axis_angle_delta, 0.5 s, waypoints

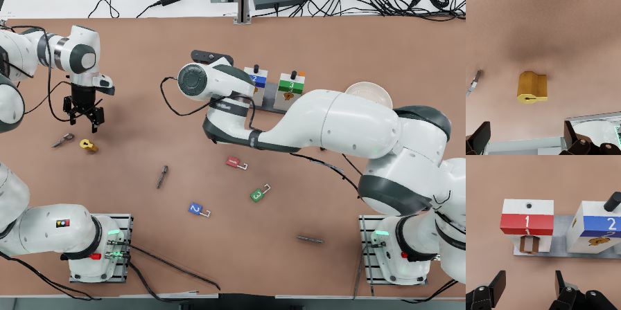R 474 106 208, 48 -7 -87, -18 -98 -2, 62. L 377 602 108, -66 26 -70, -37 -93 0, 89. Camera -43 32 1043, 32 2 -95, 0 -100 -2

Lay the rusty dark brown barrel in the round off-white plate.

right position: 3.9 0.4 -4.3; rotation: -0.54 -0.77 -0.35 4.8; gripper: 6.3
left position: 0.0 0.0 0.0; rotation: -0.75 0.42 -0.51 0.1
